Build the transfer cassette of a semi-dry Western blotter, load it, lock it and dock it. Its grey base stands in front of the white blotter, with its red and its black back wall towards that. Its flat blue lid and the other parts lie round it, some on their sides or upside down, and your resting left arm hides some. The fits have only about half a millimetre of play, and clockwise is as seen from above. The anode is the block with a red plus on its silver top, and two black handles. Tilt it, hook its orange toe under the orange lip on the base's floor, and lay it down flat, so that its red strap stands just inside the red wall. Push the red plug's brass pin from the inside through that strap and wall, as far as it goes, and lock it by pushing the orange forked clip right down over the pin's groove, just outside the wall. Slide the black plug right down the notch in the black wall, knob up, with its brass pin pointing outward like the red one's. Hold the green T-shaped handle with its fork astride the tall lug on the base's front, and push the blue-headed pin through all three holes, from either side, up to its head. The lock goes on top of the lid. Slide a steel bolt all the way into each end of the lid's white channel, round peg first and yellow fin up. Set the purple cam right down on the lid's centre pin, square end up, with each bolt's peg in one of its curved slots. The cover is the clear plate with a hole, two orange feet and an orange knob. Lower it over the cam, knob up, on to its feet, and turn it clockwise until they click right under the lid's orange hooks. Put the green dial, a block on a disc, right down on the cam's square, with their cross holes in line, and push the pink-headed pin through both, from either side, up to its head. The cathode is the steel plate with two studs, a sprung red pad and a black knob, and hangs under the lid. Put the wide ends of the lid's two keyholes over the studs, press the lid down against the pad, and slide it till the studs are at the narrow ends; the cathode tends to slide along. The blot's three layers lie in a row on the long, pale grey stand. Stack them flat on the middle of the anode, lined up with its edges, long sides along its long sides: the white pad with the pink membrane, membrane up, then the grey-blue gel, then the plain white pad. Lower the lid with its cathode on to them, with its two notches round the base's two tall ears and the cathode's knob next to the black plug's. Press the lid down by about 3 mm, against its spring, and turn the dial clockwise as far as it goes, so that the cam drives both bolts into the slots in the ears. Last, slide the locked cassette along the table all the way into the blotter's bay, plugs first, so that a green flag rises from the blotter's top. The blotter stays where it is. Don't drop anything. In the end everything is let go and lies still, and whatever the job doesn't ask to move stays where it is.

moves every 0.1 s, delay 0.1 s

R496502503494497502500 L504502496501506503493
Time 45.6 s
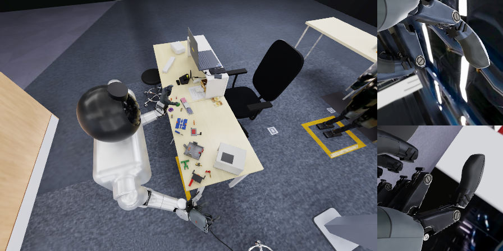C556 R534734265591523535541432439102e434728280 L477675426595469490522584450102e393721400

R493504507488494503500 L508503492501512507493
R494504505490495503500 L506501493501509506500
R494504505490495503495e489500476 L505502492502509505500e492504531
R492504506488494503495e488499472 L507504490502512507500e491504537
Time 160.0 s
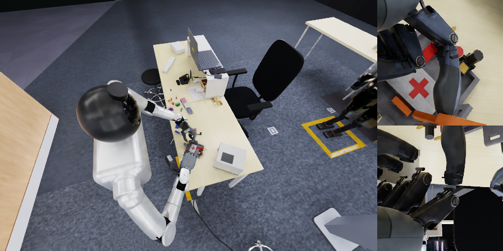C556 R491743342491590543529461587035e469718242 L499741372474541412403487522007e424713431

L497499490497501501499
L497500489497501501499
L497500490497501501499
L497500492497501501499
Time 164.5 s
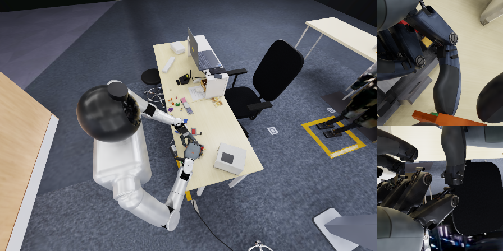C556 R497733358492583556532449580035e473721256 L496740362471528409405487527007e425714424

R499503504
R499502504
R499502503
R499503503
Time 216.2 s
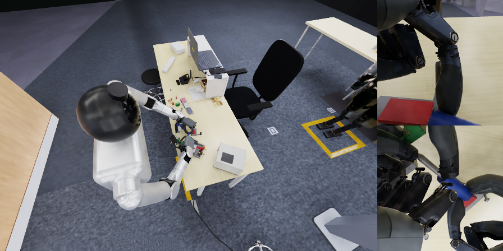C556 R484761383448580530535488593012e472721290 L501763403517584448413537533011e423710442

L499500495
L498500495
L499500497
L499500498
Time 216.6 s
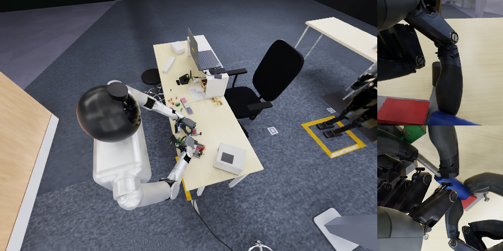C556 R484761383448580530535488593012e472721290 L500763402517584448414538533011e423710442

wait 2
L499501498500501499494
L499501497
L499500496500501499494
L498500496501502499494
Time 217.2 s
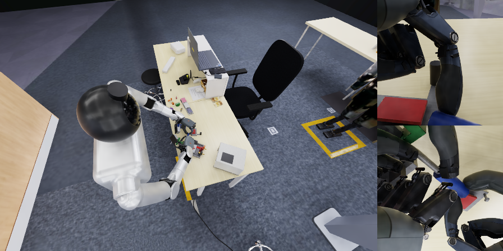C556 R484761383448580530535488593012e472721290 L500763402517584448414539533011e423710441

L498500496
hold
hold
hold
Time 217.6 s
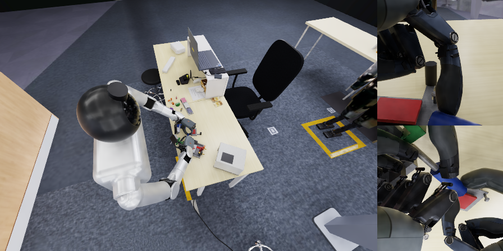C556 R484761383448580530535488593012e472721290 L500763401517584448415539535011e423710441

hold
L500500499
L499500498
L499499497
L499499497
L499500498
L498501498
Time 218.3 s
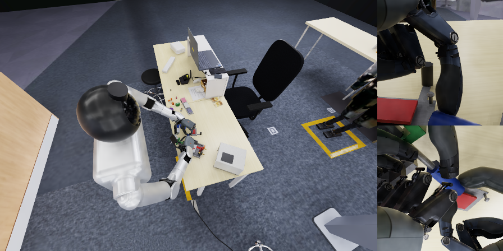C556 R484761383448580530535488593012e472721290 L499763399517584448415539535011e422710441

L498501497
L498500497
L498500496e502497503
L499500496e503497503
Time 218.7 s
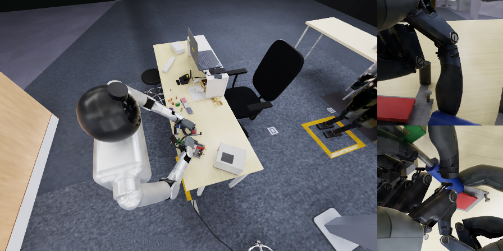C556 R484761383448580530535488593012e472721290 L499763399517584448415539535011e422711441

L500500498
L499500497
L500500500
hold
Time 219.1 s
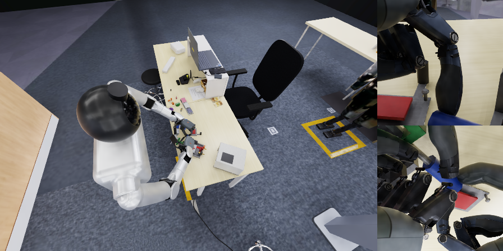C556 R484761383448580530535488593012e472721290 L499763398517584448415539535011e422710442

hold
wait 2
L500500498
L499500497
L499500496
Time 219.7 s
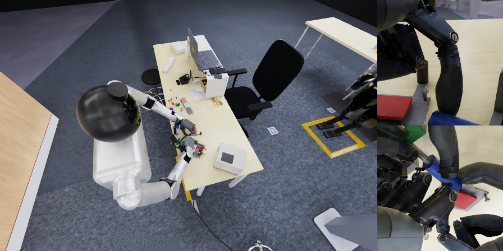C556 R484761383448580530535488593012e472721290 L498763398517584448415539535011e422710442

L499500496
L498500495
L498500495
L498500495
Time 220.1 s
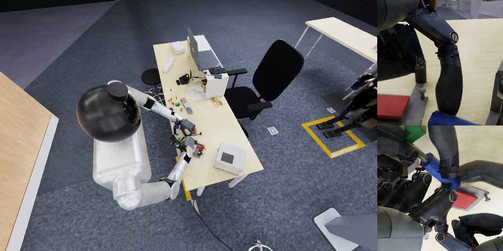C556 R484761383448580530535488593012e472721290 L498763397517584449415539535011e422710442

L498499495
L498499495
L498500495
L498500496
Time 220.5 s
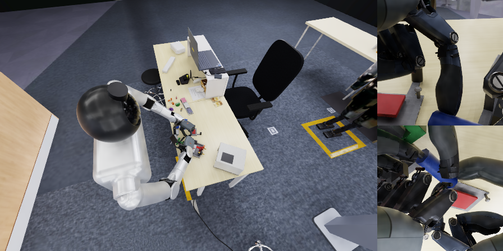C556 R484761383448580530535488593012e472721290 L498763396517584449415539535011e422710442

L498500495e502498503
L498500495e502498503
L499499497
L499499497
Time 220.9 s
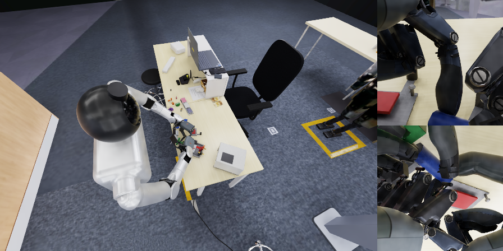C556 R484761383448580530535488593012e472721290 L497763394517584448415539535011e422710442

L499499497
L499499496
L499499496
L499500496
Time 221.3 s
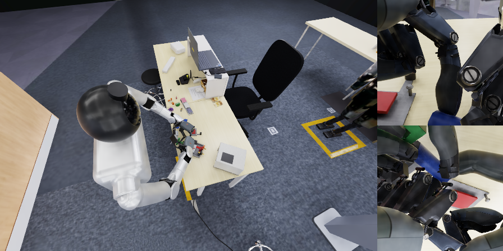C556 R484761383448580530535488593012e472721290 L497763393517584449415539535011e422710443

L498500495
L498500494
L500500500
L500500500
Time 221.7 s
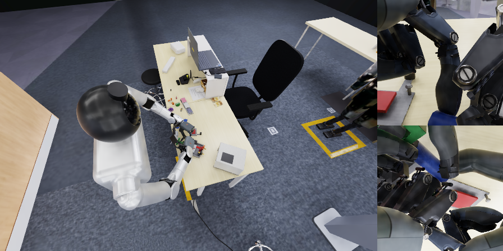C556 R484761383448580530535488593012e472721290 L497763393517584449415539535011e421710442

hold
hold
hold
R501499500501500501493 L500500499499499498494
R501499500502500503493 L500500499498499496494
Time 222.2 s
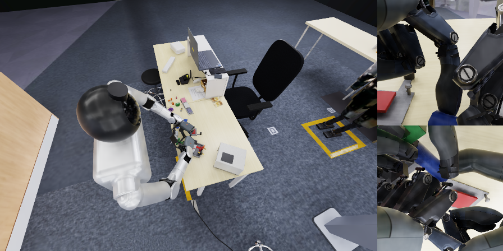C556 R484761383448580530535488593012e472721290 L497763393518584448415540535011e422710442

R501499500502500503493 L500500499498500495494
R500499500501500503493 L500500499498500495494
L499500499498500495494
L499500499498500495494
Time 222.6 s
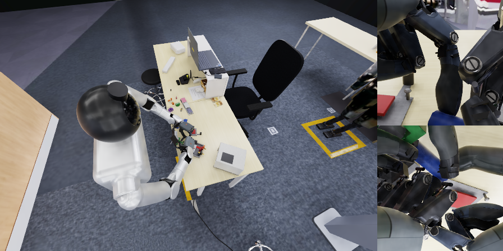C556 R484760383445577532536488593012e472721290 L497763393524581446418547534011e421711441

L500500498498500497494
hold
hold
hold
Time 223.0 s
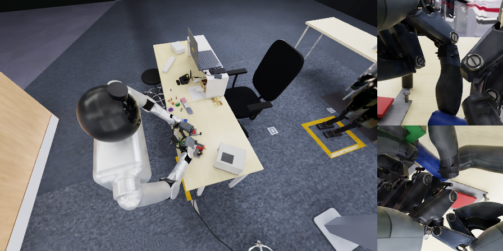C556 R484760383445577532536488593012e472721290 L497763393527579445420550533011e421712439

hold
L499499498
L499499497
L498499496
L499499496
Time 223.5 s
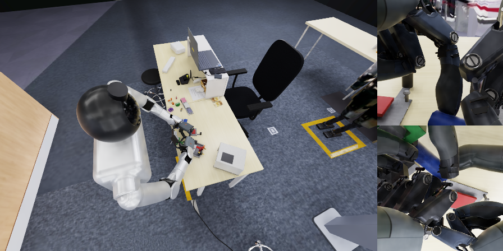C556 R484760383444577532536488593012e472721290 L497763393527579445420550533011e421712439

L499500495
L498500494
L498499494
L498499494
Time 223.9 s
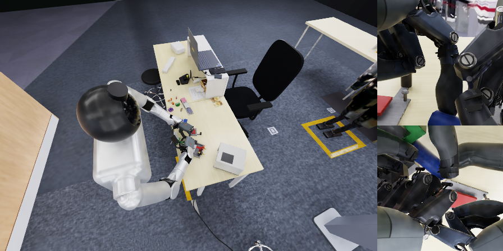C556 R484760383444577532536488593012e472721290 L496763392527579445420550532011e421712439

L498500496
L499500497
L499500497
L499499497
L499499497
L499499497
L499499497
L499500497
L499500497500500500527
L499499497500500500527
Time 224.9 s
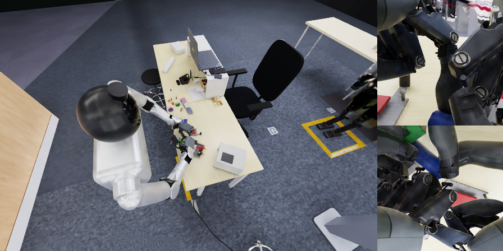C556 R484760383444577532536488593012e472721290 L496763391527579445420550532012e421712439

L499499497500501500514
L499500499500501500505
L500500500500500500505
L500500500500500500505
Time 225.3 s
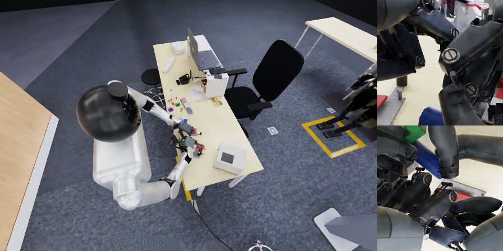C556 R484760383444577532536488593012e472721290 L496763391527579445420550533025e420712439

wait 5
L502499505
L504498511
L507498515
L507498517
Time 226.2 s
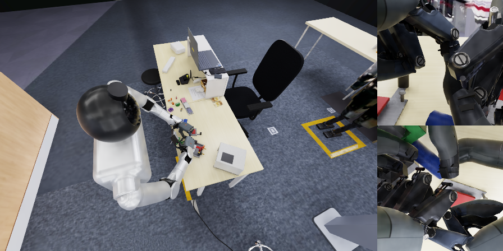C556 R484760383444577532536488593012e472721290 L496763392526579444420550533025e421712439

L505498512
L504495511
L503492512
L504489514501498500500
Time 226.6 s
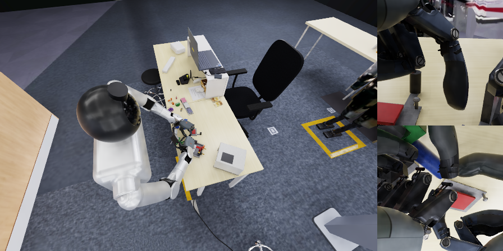C556 R484760383444577532536488593012e472721290 L498761396526579444420550533025e422711441

L504489514
L503489514
Re506498498 L503490514
Re506498498 L503493510e502493511
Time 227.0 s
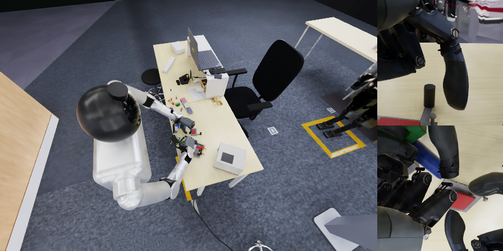C556 R483760383444577532536488592012e472721290 L498757401526579445420550533025e420709446

R502501499499499497493 L502495512502498501509e500492513
R500502500498500495493 L499496514504497503509
R500502500498500494493 L498496517504496503506
R499503500498500494493 L498497516504497502500
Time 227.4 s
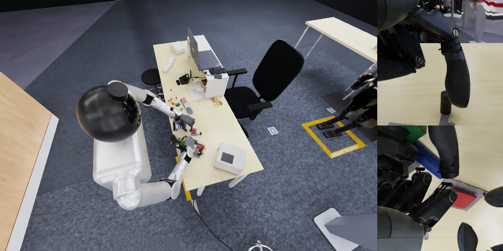C556 R484761383448580530535488593012e473720290 L499755405526581448417547531030e419706451

R499503500498500495493 L499497515503497502500
R499503500497500494493 L498498515504496503500
R498503500497500493493 L498499516505495504500
R498503500498500493493 L497499516505495504500
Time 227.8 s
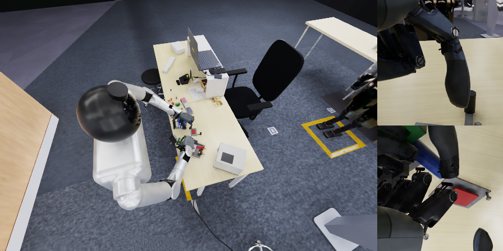C556 R484761384455585528534488593012e473720289 L498754411525585454414541529030e417704456

R498503499498500494493 L497499516504496503500
R498503499497500494493 L497500516505496503500
R498503500498500496493 L498500511503497502500
R498503500498499495493 L498499511503497502510
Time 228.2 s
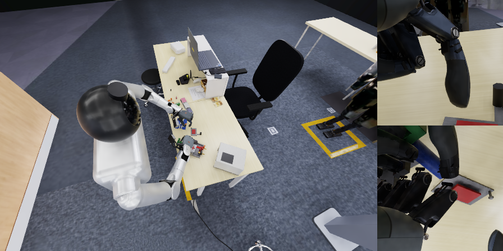C556 R484762384463590525533488593012e473721289 L497754416523589461410535526030e414702460

R498504500497499493493 L497500514504496503510
R498503500497500492493 L497500516505495504506
R498503500497500491493 L497499516505495504500
R498504499497500492493 L498498516504495503500
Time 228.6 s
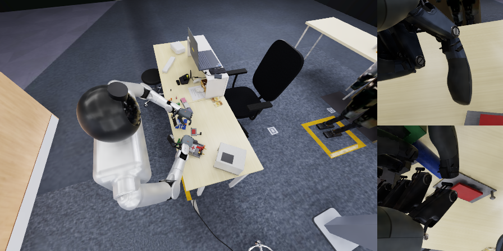C556 R484763384473594521532488594012e473721289 L495755421521592467407529523036e412701462

R498504499497500494493 L498499516504495503500
R498503499498499494493 L498499516505495503500
R498503500498499493493 L498498517505495503500
R498504500497500493493 L498498517504496503500
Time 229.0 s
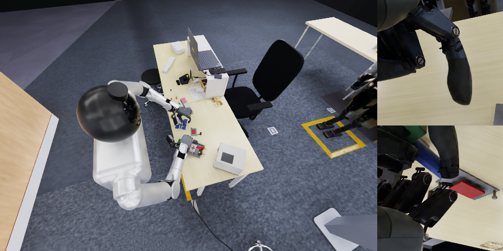C556 R484764383483597518531488594012e473721289 L494755427518595474404523518036e410699465

R498503500498500496493 L499498511503497502500
R498503500498499496493 L499498511503496502510
R498504499497499493493 L499498514504496503510
R498504499496500492493 L499498517505495503507
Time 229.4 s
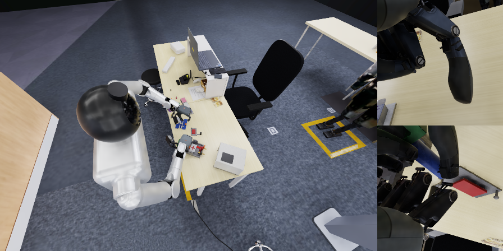C556 R484765384491598515530488595012e472721289 L493755431514597480403518515039e409697467

R498504499496500492493 L499497516504495503500
R498504499497499492493 L497498516504495503509
R498504499497499492493 L498498517505495503509
R498505500496499492493e493502503 L498498516505495504507
